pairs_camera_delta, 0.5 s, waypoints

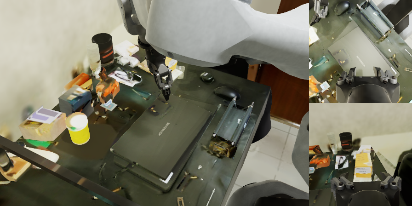R 131 -176 1088, -68 -1 73, 62 -53 57, 89. L 24 -31 836, 15 66 73, 36 65 -67, 49. Camera 771, 0 -72 -70

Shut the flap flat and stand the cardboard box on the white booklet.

R: position x=+3 y=-2 z=-2 rotation rx=+0.1 ry=+0.1 rz=-0.1 grip=+1 | L: position x=+0 y=+0 z=+0 grip=-1
